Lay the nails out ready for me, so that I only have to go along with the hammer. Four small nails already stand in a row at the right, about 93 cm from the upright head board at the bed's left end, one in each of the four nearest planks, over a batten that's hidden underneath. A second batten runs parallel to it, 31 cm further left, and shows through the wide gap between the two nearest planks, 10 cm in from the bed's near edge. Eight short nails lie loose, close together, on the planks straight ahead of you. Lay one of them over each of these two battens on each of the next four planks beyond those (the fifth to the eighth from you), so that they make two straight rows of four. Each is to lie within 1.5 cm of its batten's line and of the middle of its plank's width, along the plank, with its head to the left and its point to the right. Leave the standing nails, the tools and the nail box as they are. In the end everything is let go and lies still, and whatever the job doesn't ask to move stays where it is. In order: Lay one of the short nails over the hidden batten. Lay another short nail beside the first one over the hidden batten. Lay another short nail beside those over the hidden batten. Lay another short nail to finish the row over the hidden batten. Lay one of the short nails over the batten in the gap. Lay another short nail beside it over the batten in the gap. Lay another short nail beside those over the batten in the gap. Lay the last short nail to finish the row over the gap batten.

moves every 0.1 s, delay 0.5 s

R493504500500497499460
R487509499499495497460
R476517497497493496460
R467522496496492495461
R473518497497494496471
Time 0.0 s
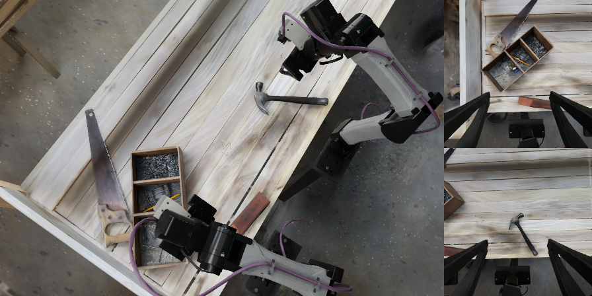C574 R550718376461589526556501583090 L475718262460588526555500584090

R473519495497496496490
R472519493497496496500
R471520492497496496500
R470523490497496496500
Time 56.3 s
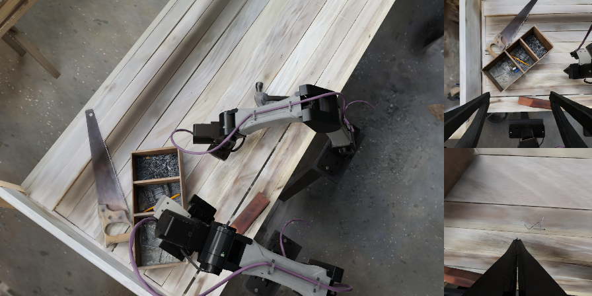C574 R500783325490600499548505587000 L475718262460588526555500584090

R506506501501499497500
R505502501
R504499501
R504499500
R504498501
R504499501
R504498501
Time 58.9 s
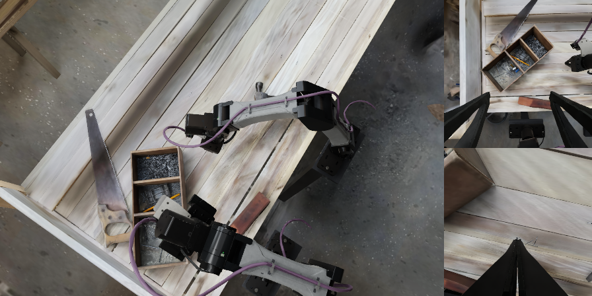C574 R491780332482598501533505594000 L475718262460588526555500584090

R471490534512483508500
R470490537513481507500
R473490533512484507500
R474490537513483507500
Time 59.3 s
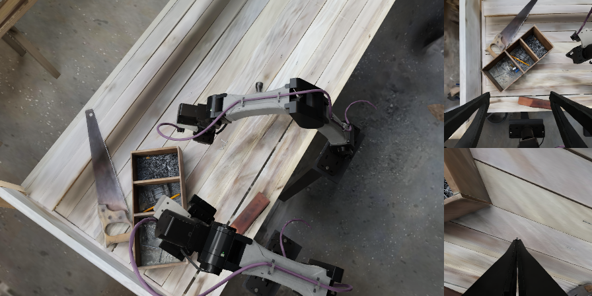C574 R481780341475597504516499599000 L475718262460588526555500584090

R475489539514482506500
R475489535513484506500
R475489538514484506500
R477489541515483506500
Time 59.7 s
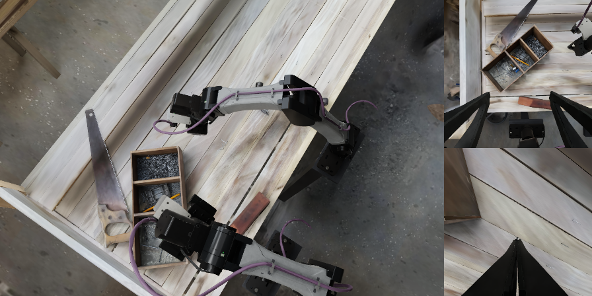C574 R473780350469595509501491600000 L475718262460588526555500584090

R479489536513485505500
R480488541515485505500
R479488543517484505500
R481488537515485504500
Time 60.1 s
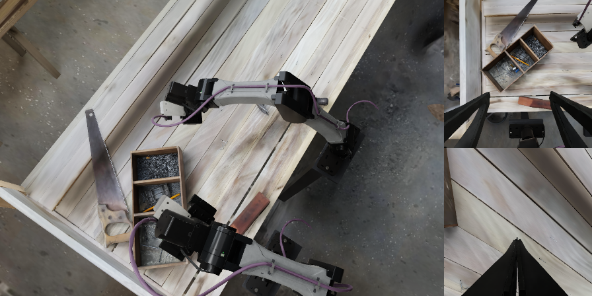C574 R468780358465593513489482598000 L475718262460588526555500584090

R482488541516485504500
R483488545517484503500
R485488539516486503500
R487494542517486502500
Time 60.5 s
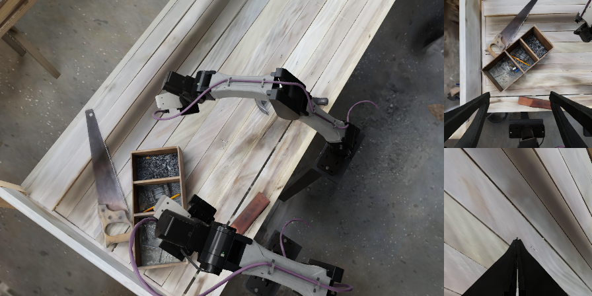C574 R463781368461590518476471593000 L475718262460588526555500584090

R489500543518484500500
R489499535515487500500
R492503533515486498500
R494504531516484497500
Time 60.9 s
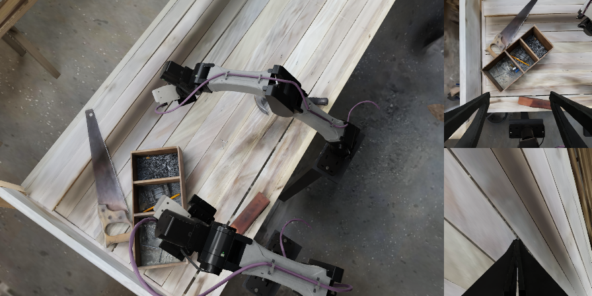C574 R459781379456587524464459584000 L475718262460588526555500584090

R494504527516481496500
R495505524516480494500
R497504515513482494500
R498502507511484495500
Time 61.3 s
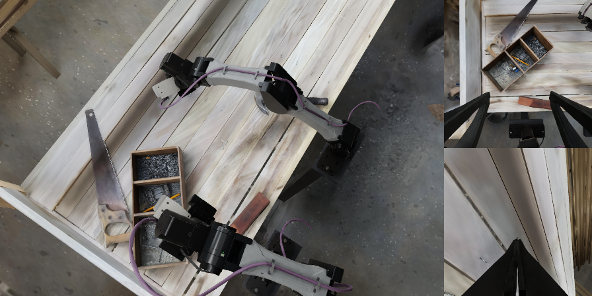C574 R457784390455584529453450573000 L475718262460588526555500584090

R500501502508487496500
R500502501506490497500
R500500502505493498500
R500499501503495499500
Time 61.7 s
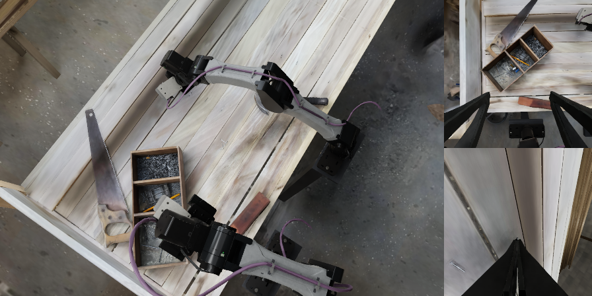C574 R456790395456584531439446558000 L475718262460588526555500584090

R500501500502497499500
R501504498
R501505497500499499500
R500504497
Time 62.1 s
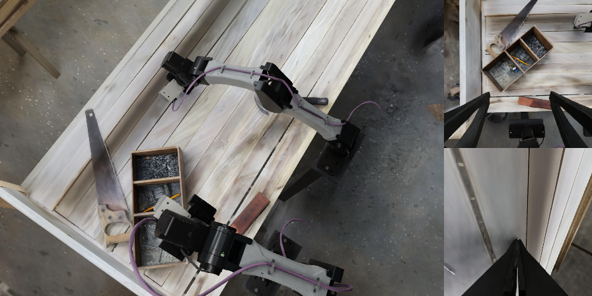C574 R457792396457585531429447546000 L475718262460588526555500584090

R501503498500499499514
R501503498500499499510
R502504497500499499506
R505506496499499497500
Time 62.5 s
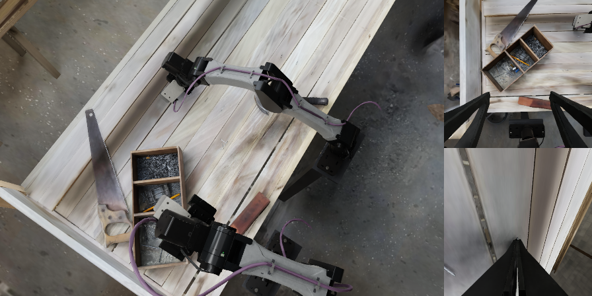C574 R457793396457585531429447545000 L475718262460588526555500584090

R504506496499499497500
R504505496499499497500
R504505496499499497500
R504505496499498497500
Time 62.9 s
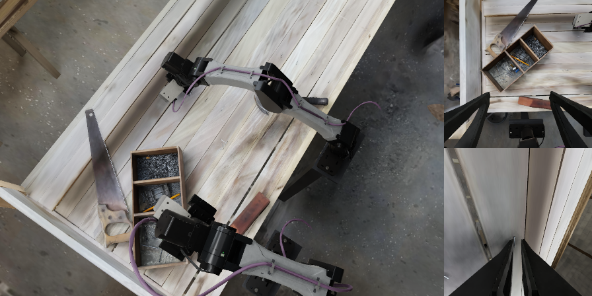C574 R456793396455583532430445545010 L475718262460588526555500584090

R504505496499498497500
R504505496499499497500
R504505496499499497500
R504505496499499497500
R504505496499498497500
R504505496499498497500
R504505496499499497500
R504505496499499497500
R504505496499499497500
R504505496499498497500
R504505496499498497500
R504505496499499497500
R501485498500499501500
R497465499502499504500
R500451489500498505500
R503436480499497505500
R506432470497497505500
R506434464496497505500
R508447465495497504500
R514465463493498501500
R519477462492499499500
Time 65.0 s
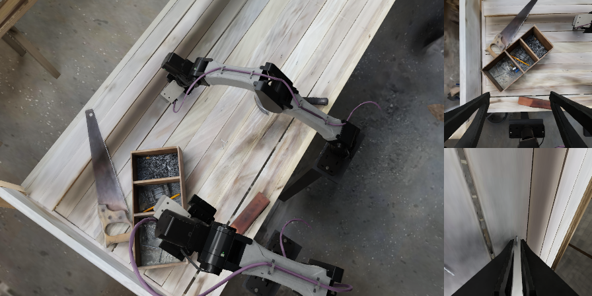C574 R458791394458585531428447545009 L475718262460588526555500584090

R521480463492499498500
R521477462493499499500
R521473462493499499500
R522472463493499499500
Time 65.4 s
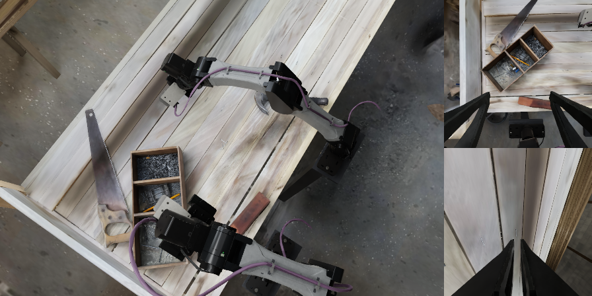C574 R460778383456586527426448544009 L475718262460588526555500584090

R524474464493500499500
R527477465493500498500
R530480465493500498500
R531481466493500497500
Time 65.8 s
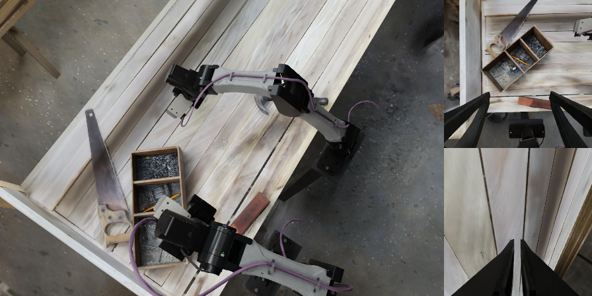C574 R468781372463591520422458546009 L475718262460588526555500584090

R532482466493500497500
R532482467493501497500
R522482477494501499500
R524484478494501499500
